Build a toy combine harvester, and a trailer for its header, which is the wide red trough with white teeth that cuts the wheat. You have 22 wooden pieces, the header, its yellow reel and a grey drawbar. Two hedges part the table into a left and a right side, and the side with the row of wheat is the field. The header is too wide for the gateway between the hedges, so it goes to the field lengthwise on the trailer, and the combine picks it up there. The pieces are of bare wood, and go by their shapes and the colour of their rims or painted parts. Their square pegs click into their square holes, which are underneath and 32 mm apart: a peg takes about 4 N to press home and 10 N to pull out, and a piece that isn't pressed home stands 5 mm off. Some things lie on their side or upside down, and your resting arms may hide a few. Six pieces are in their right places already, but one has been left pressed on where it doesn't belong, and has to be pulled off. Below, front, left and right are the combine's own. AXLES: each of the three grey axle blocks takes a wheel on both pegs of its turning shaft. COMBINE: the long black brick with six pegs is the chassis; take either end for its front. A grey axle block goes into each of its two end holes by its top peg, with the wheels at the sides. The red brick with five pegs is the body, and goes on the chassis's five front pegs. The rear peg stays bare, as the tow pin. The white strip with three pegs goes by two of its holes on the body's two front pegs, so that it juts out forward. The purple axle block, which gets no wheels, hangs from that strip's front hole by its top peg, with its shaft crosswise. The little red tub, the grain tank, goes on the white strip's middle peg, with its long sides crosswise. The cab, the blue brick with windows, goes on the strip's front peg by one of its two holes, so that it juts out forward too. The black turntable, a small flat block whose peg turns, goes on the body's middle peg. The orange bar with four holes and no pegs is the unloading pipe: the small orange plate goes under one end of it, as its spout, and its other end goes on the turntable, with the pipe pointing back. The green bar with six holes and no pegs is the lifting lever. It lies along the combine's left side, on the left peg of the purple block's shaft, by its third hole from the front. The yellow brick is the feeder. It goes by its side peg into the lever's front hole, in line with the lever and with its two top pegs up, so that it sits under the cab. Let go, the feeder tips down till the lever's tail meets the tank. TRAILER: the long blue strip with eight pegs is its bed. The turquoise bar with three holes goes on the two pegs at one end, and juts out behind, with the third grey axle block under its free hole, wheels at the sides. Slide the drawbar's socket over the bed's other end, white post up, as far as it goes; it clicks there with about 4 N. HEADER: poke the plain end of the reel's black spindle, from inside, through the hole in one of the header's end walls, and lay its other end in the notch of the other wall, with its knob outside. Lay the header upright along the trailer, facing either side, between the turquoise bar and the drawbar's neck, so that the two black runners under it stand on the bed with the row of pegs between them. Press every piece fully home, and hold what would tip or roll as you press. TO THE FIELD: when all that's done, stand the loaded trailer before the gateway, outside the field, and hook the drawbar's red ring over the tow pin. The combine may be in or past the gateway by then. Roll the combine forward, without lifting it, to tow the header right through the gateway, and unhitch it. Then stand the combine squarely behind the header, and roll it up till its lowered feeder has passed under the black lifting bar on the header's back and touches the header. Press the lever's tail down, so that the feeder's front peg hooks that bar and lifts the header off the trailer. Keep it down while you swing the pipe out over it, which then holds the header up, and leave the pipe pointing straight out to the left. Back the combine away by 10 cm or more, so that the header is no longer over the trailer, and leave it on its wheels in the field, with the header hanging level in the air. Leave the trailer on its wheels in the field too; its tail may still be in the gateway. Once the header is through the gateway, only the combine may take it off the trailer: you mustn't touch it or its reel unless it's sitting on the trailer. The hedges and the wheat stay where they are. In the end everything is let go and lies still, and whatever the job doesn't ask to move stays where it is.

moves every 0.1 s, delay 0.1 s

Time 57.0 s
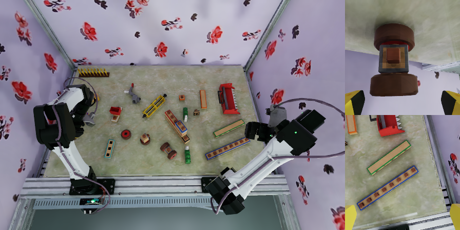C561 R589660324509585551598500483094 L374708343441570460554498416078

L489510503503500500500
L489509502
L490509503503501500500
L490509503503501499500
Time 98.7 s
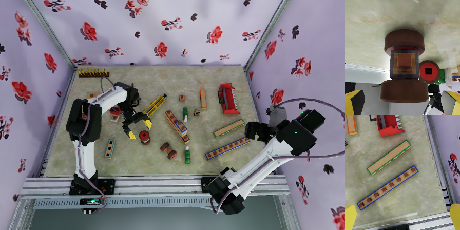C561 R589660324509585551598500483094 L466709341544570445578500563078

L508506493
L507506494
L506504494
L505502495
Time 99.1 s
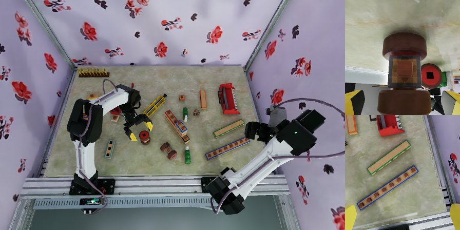C561 R589660324509585551598500483094 L467712340544570444578501563078

L504500496
L504499496
L504499496
L504499496
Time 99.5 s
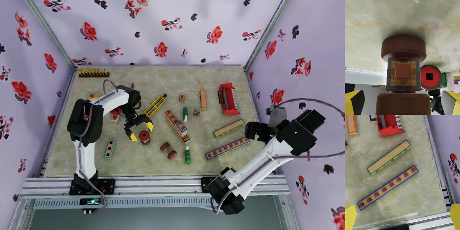C561 R589660324509585551598500483094 L467712340544570445578501563078

L503499496
L503499496
L503499496
L503499496
L503499496
L503498496
L503497498
L502496500
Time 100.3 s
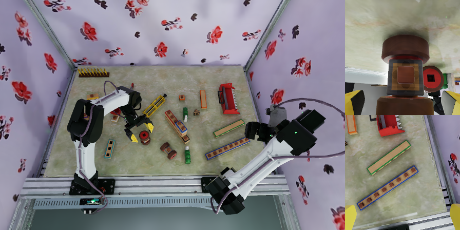C561 R589660324509585551598500483094 L468713339544570444577502563078

L501495501
L501495500
L501495500501499499460
L500495500501499499460
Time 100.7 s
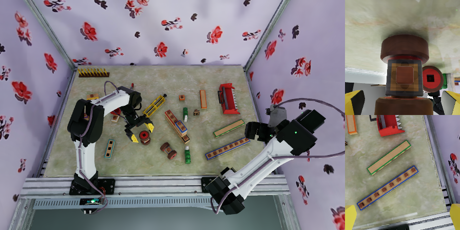C561 R589660324509585551598500483094 L468713339545570444577502564068

L500495500501500499460
L500495500501500499460
L500495500501500499460
L500495500501500499460
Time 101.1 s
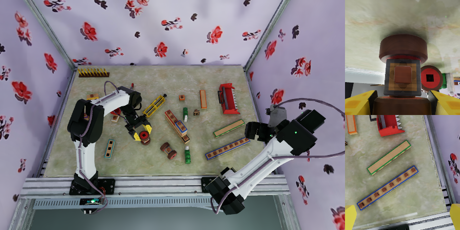C561 R589660324509585551598500483094 L468713339545570444577502564051

L500495500
L500495500
L500495500
L500496500
L500497499
hold
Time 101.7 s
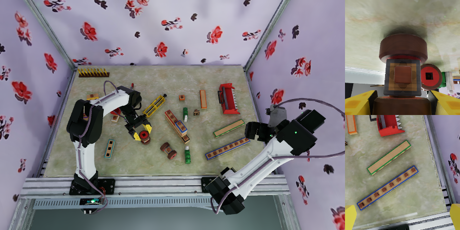C561 R589660324509585551598500483094 L468712339545570445577500564051

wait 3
L499493499
L499486499
L498476499502501499490
L496469500504502499490
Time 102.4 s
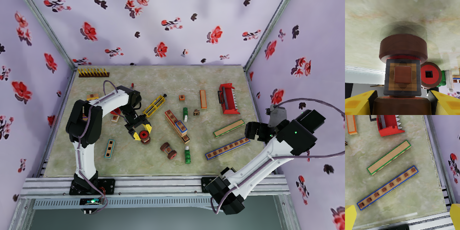C561 R589660324509585551598500483094 L468710339546570445577500564051

L493472501511506497490
L490480502517509495490
L487491502520512496490
L484502502522513497490
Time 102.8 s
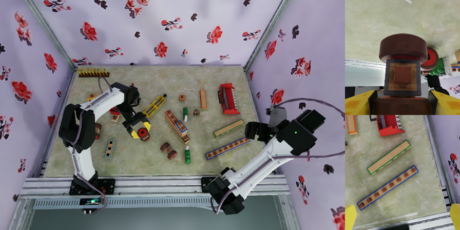C561 R589660324509585551598500483094 L468701338547573451579489560051

L484510506524514498490
L485512510527514497490
L486512515529514497490
L486511518530514497490
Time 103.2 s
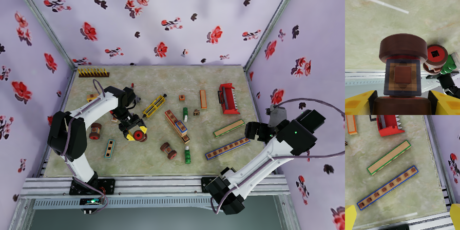C561 R589660324509585551598500483094 L464701335545580460585476548051

L486512520530514498490
L486513521531514499490
L486513522531513500490
L486511524532513500490
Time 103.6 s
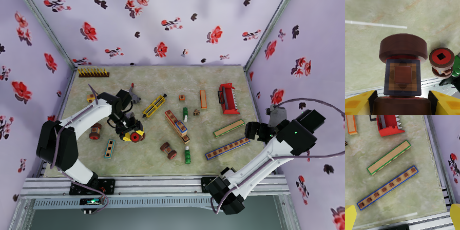C561 R589660324509585551598500483094 L459704334544587476589463527051

L487510527532513501490
L487510528533512501490
L487510529533512502490
L486509529534512503490
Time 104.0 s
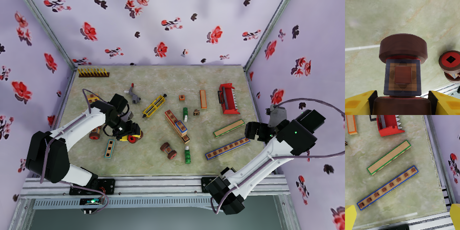C561 R589660324509585551598500483094 L456706334543590489590458509051

L486506532534511503490
L487505533535511504490
L487504534535510505490
L487503534536510505490
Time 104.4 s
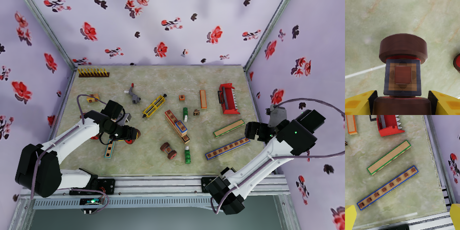C561 R589660324509585551598500483094 L452709335541591506591460489051

L486501535536509506490
L486499536536509506490
L486498537537508507490
L486497537537507508490
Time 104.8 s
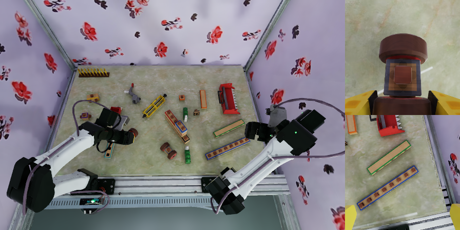C561 R589660324509585551598500483094 L447713336539589524590468471051

L486496536537506509490
L487493537535505508490
L489490536531503507490
L492489535527501505490
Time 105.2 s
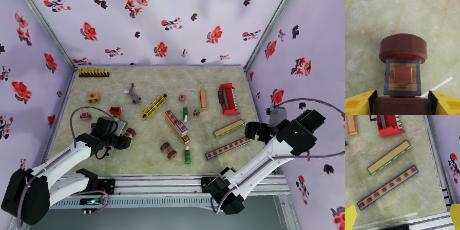C561 R589660324509585551598500483094 L443717337537584540589482457051

L494489533524500504490
L494490531522499504490
L494490530521499504490
L493491528520498504490
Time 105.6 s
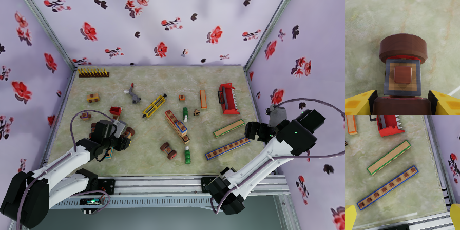C561 R589660324509585551598500483094 L442719339536580549587490452051

L494490526518498503490
L494489524515497503490
L494488523513497502490
L495488522511496502490
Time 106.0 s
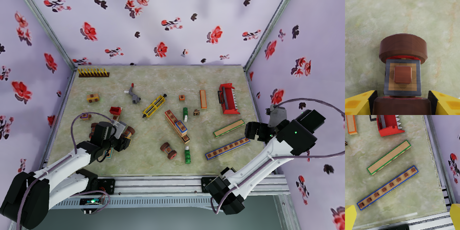C561 R589660324509585551598500483094 L442720340536577553587494450051

L495488522511496502490
L496488521511496502490
L496487521511496501490
L496487521511497501490
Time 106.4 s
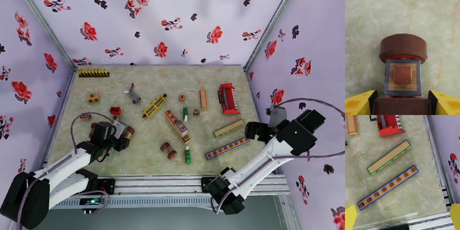C561 R589660324509585551598500483094 L441720340535576554587495451051

L496487521510497501490
L496487521510497501490
L496488521510496501490
L497487521511497501490
L497487521510497501490
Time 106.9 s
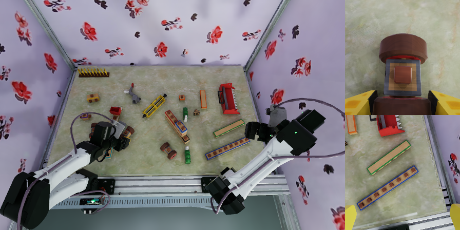C561 R589660324509585551598500483094 L441720341535576554587495451051

L497487521510497501490
L497488521510497501490
L500500500500500500490
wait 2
L499500504
L499500505
L500500504
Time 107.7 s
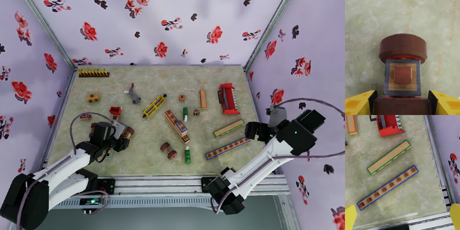C561 R589660324509585551598500483094 L441720340536577553587494450051

L500500501500500500490
L500500500
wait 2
L499500503
L499500503
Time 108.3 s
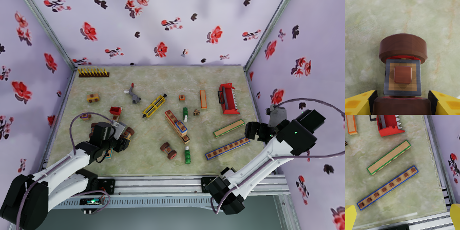C561 R589660324509585551598500483094 L441720339536577553586494450051

L499500503
L499500503
L499500503
L500500503
L500500502
L500500503
L499500503
L499500503
L499500503
L499500503
L498498508503499501490
L498496512505498501490
L498494515507497501490
L498493517508497501490
L497491520509497501490
L497490523510496502490
L497489525511496502490
L497488526512496502490
L497487524511496502490
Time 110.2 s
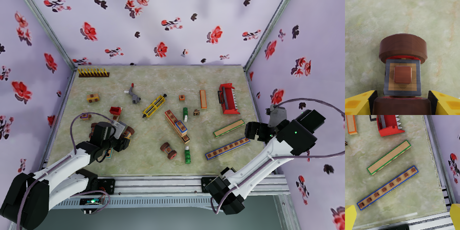C561 R589660324509585551598500483094 L441720340536576554587494450051

L497487522511497501490
L498488520510497501490
L498488520510497501490
L498488519509497501490
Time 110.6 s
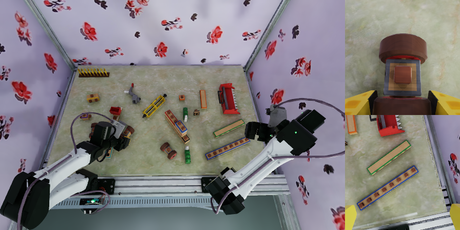C561 R589660324509585551598500483094 L441720341535576555587496451051

L498489518509497501490
L498489518509497501490
L498489518509498501490
L499489518509498501490
L499489518509498501490
L498489518509498501490
L499489518509498501490
L499489518509498500490
L498489518509497501490
L500500500500500500490
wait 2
L500498503
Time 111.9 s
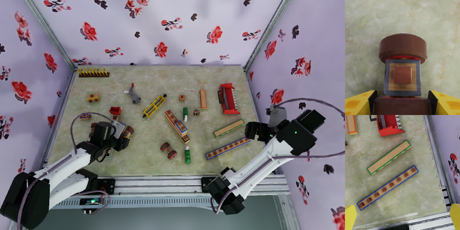C561 R589660324509585551598500483094 L441720341534576555587496451051

L500498503
L500499503
L499500501500500500490
L499500500
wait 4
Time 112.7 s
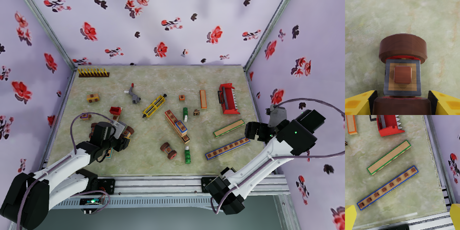C561 R589660324509585551598500483094 L441720340535577554587496451051

hold
L500500506502499500490
L500500510503498501490
L500500514505498501490
L500499517506497501490
L499498518506497502490
L498498516505497502490
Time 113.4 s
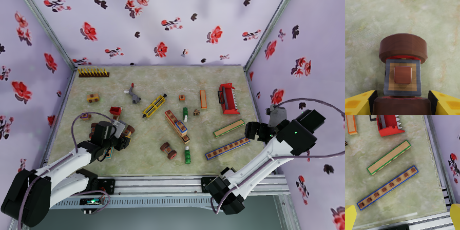C561 R589660324509585551598500483094 L441720342535576555587496451051

L498499515506497502490
L498500517506496502490
L497500515506496502490
L497502512505496503490
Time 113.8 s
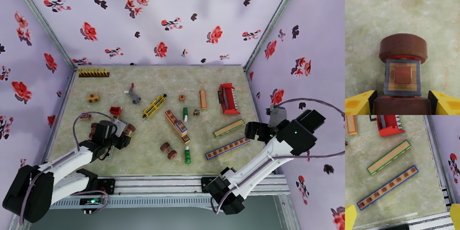C561 R589660324509585551598500483094 L442721344535574557587496451051

L496503509504497502490
L496503509503497503490
L495502508503497502490
L496502506502497502490
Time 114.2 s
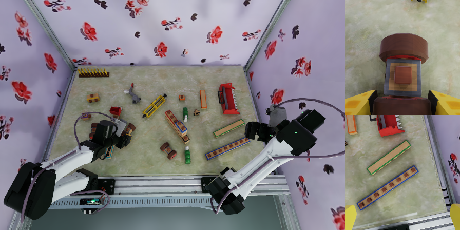C561 R589660324509585551598500483094 L442721345535573559587497451051

L496502506502497503490
L496502506502497503490
L496502506502497503490
L495502506502497503490
L495502506502497503490
L495502506502497503490
L495502506502497503490
L495502506502497503490
L495502505502497502490
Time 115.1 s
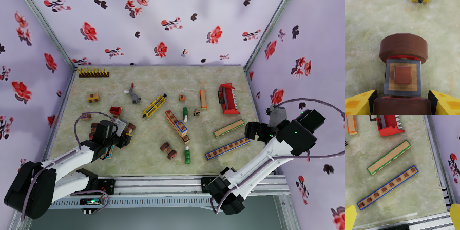C561 R589660324509585551598500483094 L442721346534573559588498452051

L496502503501498502490
L497502501
L498502500
L498502500
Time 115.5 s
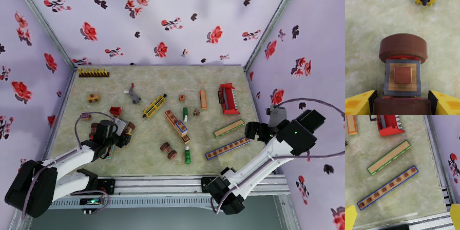C561 R589660324509585551598500483094 L441721347533572561588499453051

L498502500
L498502500
L498502499
L498502499
L499502499
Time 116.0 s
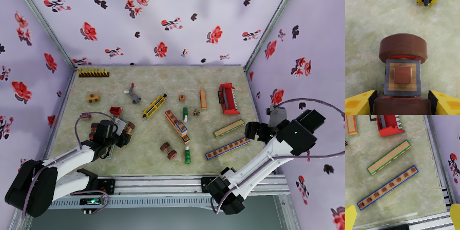C561 R589660324509585551598500483094 L441721347532572561588500453051

L499502499
L499502498
L499502498
L499502498
R499496511498496501500 L499501499
R497491522496491503500 L500500500500500500490
R492493533494488504460 L500500500500500500517
R488502536491488506460 L500500500500500500517
R486507528490492505477 L500500500500500500515
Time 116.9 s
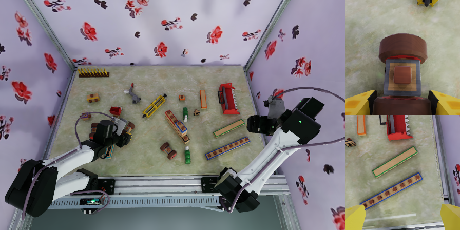C561 R587659333500587549600503495065 L441721347532572561589500454059

R483507525490493503500 L501491499
R481507525491494501500 L501485497
R479509526490493501500 L501480496
R477512526490494500500 L501475498502501498500
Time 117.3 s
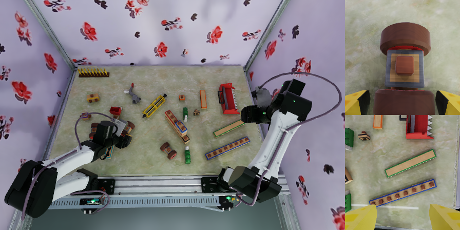C561 R580662343489592538599509509052 L440722346530574560589501454067

R476512526491494499500 L501474498502501498500
R475512525492495498500 L501473500502501498500
R475511524493495497500 L503475503503501497500
R473512524494495496500 L503479505503501497500
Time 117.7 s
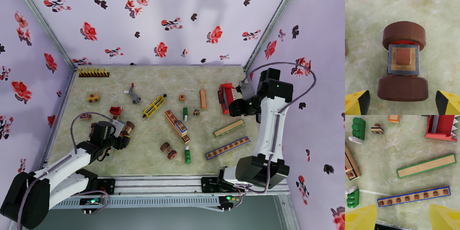C561 R570667350483595525597512519052 L439718343530575560589501454067

R473512523494495496500 L504483506503501497500
R471513522495495495500 L504482507504501497500
R470514521496495495500 L505481509505501497500
R469514518496495495500 L505480509505501497500
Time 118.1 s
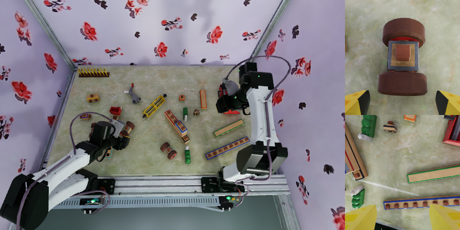C561 R559673356483597515595512528052 L438719342529576558589501454067

R468514516497495494500 L505480509505501497500
R467514515497496494500 L505480509505501497500
R467515514497496494500 L506479510506501496500
R467516512498496493500 L506479510506501496500
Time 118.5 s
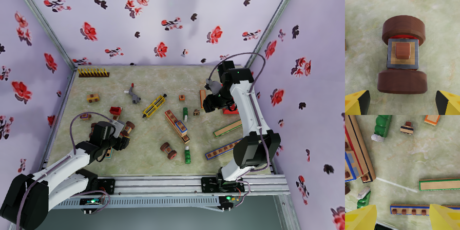C561 R546678359485599508593511536052 L438719342529576558589501454067

R466517510498495493500 L506479510506501496500
R466516507499495493500 L506479510506501496500
R465517506499495493500 L506479511506501496500
R465518504500496492500 L506479511506501496500
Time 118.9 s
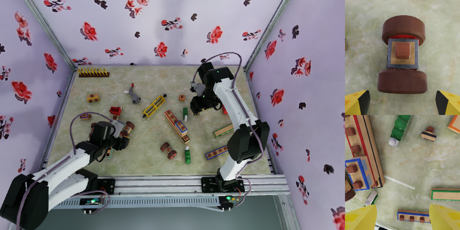C561 R533684360489599502589509544052 L438719342529576558589501454067

R466518503500496492500 L505482509505501497500
R467519501500496493500 L504485507504501498500
R470519501501497493500 L503486507504501498500
R473517500502497493500 L503486507504501498500
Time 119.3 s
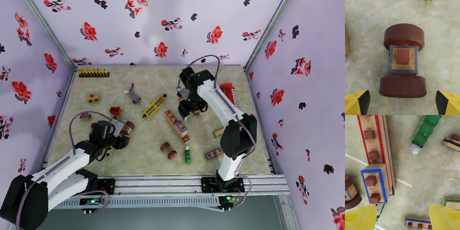C561 R520691359495600498586505551052 L439717343530575559589501454067

R478515501502498494500 L503486507504501498500
R484514501502499495500 L503486507504501497500
R490513502501500495500 L503486507504501497500
R492513501501500495500 L504488506503501498500
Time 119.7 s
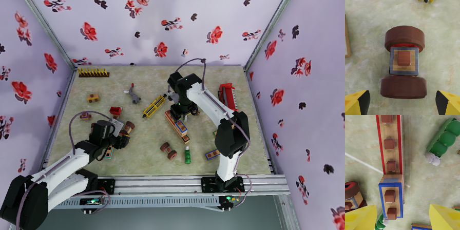C561 R513694358497600499584503555052 L438716344530574560589501455067

R494513500501499495500 L504491504502501498500
R495513499501499495500 L504492503502501498500
R496513499500499495500 L504493503502501498500
R497515498499500494500 L504493503502501498500
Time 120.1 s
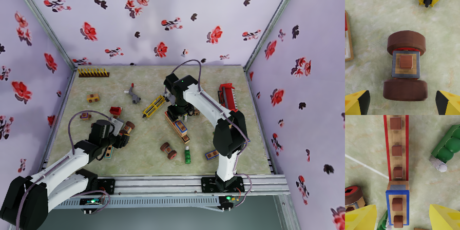C561 R510696358497600500583502556052 L438715344530574561589501455067

R497515497499500494500 L504493503502502498500
R499513498500500495500 L504493503502501498500
R501511498500500495500 L504493503502501498500
R503509499500500495500 L504493503502501498500
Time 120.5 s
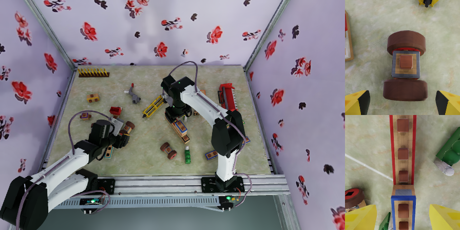C561 R508698357498600500582502557052 L438715344530574561589501455067

R503508499500500495500 L504493503
R503508499499500495500 L504493503502501498500
R503508499499500495500 L504493503
R503508499499500495500 L504494502
R503507499500500496500 L503495501
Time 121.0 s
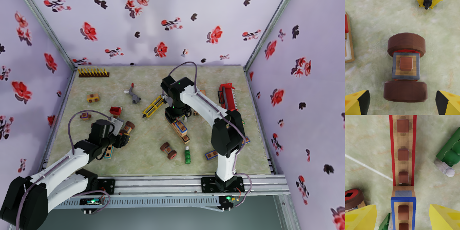C561 R508699357499600500582501557052 L439715345530573561589502455067

R503506499500500496500 L503498500
R504506499500500496500 L502498500
R504506498500500496500 L502499500
R504506498499500496500 L502499500
R504506498499500495500 L502499500
R504506498500500496500 L502499500
R504506498500500496500 L502499500
R504506498500500496500 L502499500
R504505498500500496500 L502499500
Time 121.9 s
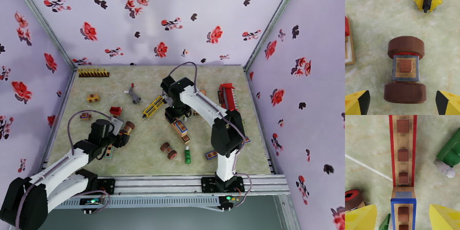C561 R508699357499600500582501557052 L439714345530573562589501455067

R504505498500500496500 L502499500
R503504499500501496500
R503504499500501496500
R502503499499500497500
